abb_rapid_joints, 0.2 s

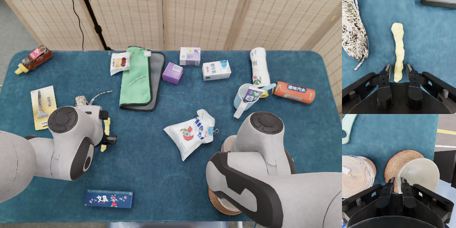R joints 13 0 -11 -161 1 147 47, 315 -240 62, -23 0 -97, -97 2 23, 15. L joints -2 18 -1 -150 5 173 -51, 443 217 20, 8 0 -100, -4 -100 0, 36. Camera 233 -33 834, 37 0 -93, -1 -100 0
T_ROB_R: MoveAbsJ [13.1,-0.2,-11.1,-160.7,0.9,147.2,46.8], vmax, fine, tool0;
T_ROB_R: g_MoveTo 15.2;
T_ROB_L: MoveAbsJ [-1.8,17.8,-1.4,-150.3,4.9,172.7,-50.7], vmax, fine, tool0;
T_ROB_L: g_MoveTo 36.1;

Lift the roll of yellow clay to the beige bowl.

T_ROB_R: MoveAbsJ [13.1,-0.2,-11.1,-160.7,1.0,147.2,46.8], vmax, fine, tool0;
T_ROB_R: g_MoveTo 27.8;
T_ROB_L: MoveAbsJ [-1.5,18.2,-1.6,-150.1,4.9,173.0,-50.7], vmax, fine, tool0;
T_ROB_L: g_MoveTo 0.0;
